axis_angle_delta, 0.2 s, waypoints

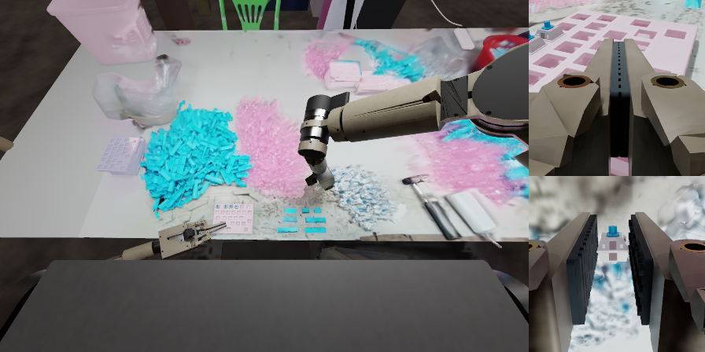R 418 -213 44, 15 -38 -91, 93 37 0, 14. L 269 148 24, 36 -91 -20, -93 -37 0, 0. Base. Head 0 66. Camera 172 1 640, 41 0 -91, 0 -100 -1

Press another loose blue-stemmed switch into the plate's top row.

right position: 0.0 0.0 2.1; rotation: 0.23 -0.23 -0.94 0.2; gripper: 0.9
left position: 0.0 0.0 0.0; rotation: -0.41 0.88 -0.26 0.1
base: 0.0 0.0 0.0
head: 0.1 0.1
